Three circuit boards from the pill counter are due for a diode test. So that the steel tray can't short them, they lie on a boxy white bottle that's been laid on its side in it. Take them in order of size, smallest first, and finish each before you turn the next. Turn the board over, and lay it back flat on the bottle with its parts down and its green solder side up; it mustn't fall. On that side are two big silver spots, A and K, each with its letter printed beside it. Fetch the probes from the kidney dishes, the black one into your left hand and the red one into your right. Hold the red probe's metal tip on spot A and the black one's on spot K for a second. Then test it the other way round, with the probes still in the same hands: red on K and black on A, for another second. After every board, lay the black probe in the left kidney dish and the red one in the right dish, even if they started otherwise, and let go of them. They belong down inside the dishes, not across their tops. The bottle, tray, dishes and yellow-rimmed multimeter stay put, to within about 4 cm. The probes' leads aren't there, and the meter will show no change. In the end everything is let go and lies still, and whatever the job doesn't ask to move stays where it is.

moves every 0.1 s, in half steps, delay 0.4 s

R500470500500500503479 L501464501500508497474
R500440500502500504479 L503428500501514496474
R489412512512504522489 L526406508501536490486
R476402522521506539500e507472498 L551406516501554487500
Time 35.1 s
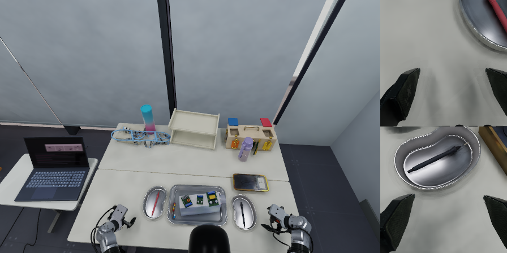C547 R589745329444572542554493584082e593712270 L423754337527568568589509456082e437717270

R468408530528508552500e503488500 L568420518497566486500
R467416535532508556500 L574440513493570487500
R471432533531510557500 L588452509489570492500
R474434530529510550500 L598462505487570496500
R481448523523508539500 L619482500484562502500
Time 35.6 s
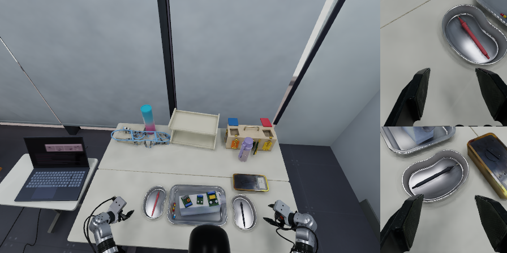C547 R586729332435557550557495582061e594710270 L431735341551564558571506430057e435708278

R483456517518504531500 L629506499482550505500
R490472510512502517500e503496500 L641520500480540512500
R494484506506500508500e504488496 L647510508490534516500e519490538
R496494502 L644510508495528520500e528490549
R499496501 L644512505493528519500
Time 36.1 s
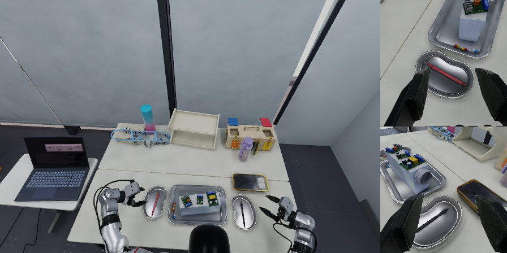C547 R581718338425522562564501577061e593712271 L455723345573565522527502404057e437696292

R499494501 L633514506493524519500
R500496500 L618508510496520518500
L587506511499514516500
L565504510500510511500
L531500511500502506500
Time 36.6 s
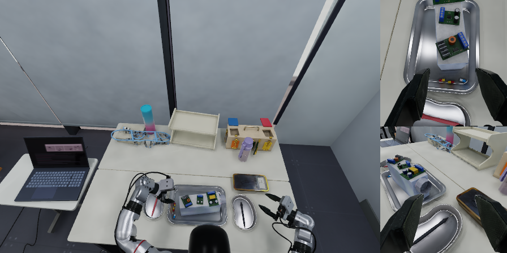C547 R581717339424519563564501577061e593712271 L489724346567574499500499400057e444695303

L513496510
L503494508
L504492507
L506492506
L506492506
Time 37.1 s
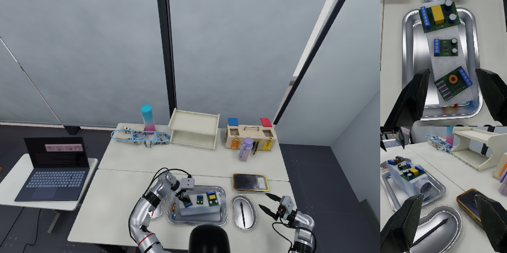C547 R580716339424518563564501577061e593712271 L502726347561579492491497400057e453695312

L504494504
L503496503
hold
hold
hold
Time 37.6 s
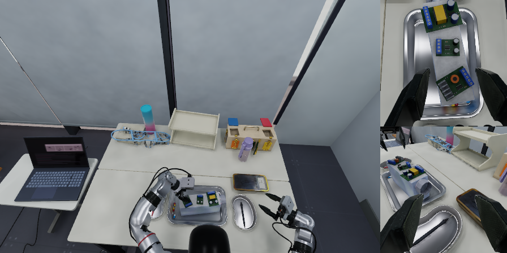C547 R580716339424518563564501577061e593712271 L503725347561579493491498400057e453695312

L518524501
L535548503
L538556501
L528548499
L523540500
L521536498
L513524498
